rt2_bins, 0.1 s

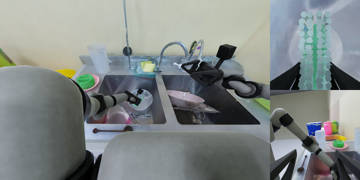R 356 -150 276, -4 97 22, 99 6 -9, 71. L 558 35 -204, 41 -35 -84, -66 -75 -1, 41. Base. Camera 64 61 463, 70 0 -72, 0 -100 0

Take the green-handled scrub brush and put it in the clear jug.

0 128 128 128 128 128 128 52 124 128 122 129 130 127 255 128 128 128
